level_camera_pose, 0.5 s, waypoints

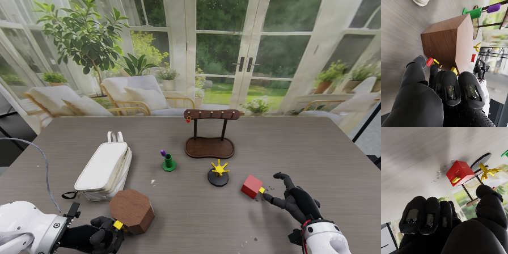R 280 544 258, -66 50 55, -64 0 -77, 72, tips -45 -107 209, -31 -196 207, -10 -118 108, 4 -115 107, 15 -113 96. L -234 586 154, 13 87 48, 96 1 -26, 20, tips -13 141 197, -2 156 182, -8 128 111, 4 125 96, 20 119 86. Camera 616, 0 68 73, 100 0 0
R570636315434550555436500423072t500500500i500500500m500500500r500500500l500500500 L441646289513587548596501474020t500500500i500500500m500500500r500500500l500500500

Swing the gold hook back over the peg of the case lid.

R570636315434550555436500423075 L445644287513587548596500473020t499499500i500499499
